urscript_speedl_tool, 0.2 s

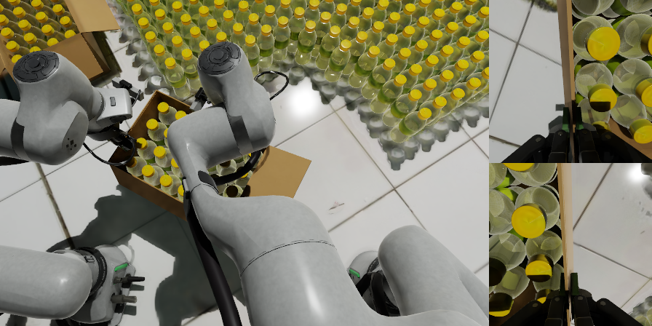R -13 747 291, 11 99 0, 48 -6 88, 8. L -336 748 270, 0 100 -2, 88 -1 -48, 9. Camera 925, -3 96 28, 100 3 0

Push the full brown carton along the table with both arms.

speedl(in_tool([0.036, -0.012, -0.006, 0.01, 0.02, -0.01]), a=5) # right
rq_move(255) # right
speedl(in_tool([-0.005, -0.024, -0.001, 0.00, 0.00, 0.00]), a=5) # left
rq_move(255) # left
